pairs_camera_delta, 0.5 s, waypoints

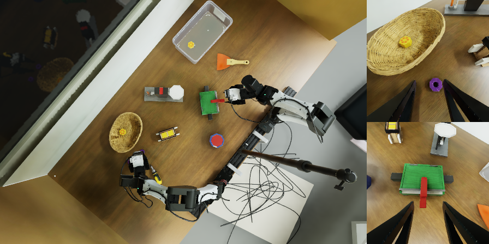R 229 -133 1330, -73 8 68, -13 -99 -2, 50. L -243 175 1361, -17 -72 68, 98 -17 8, 47. Camera 1424, 0 -6 -100

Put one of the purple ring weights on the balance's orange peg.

R: position x=+0 y=+0 z=+0 rotation rx=-0.1 ry=-0.1 rz=-0.1 grip=+1 | L: position x=+11 y=+0 z=+35 rotation rx=-0.7 ry=+3.8 rz=+2.1 grip=+1
